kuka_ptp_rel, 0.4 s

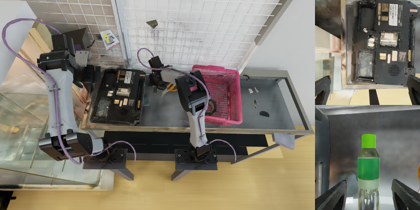R joints 27 119 80 -27 3 27, 431 -22 38, 39 14 -91, 1 -99 -15, 51. L joints 12 74 91 -80 6 11, 273 268 301, 46 -2 -89, -1 -100 1, 90. Camera -175 -19 896, 47 -1 -88, 1 -100 2

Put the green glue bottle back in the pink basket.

R: PTP_REL {A1 0.27, A2 0.83, A3 -1.03, A4 2.00, A5 0.24, A6 0.25}
R: GRIP(51.8)
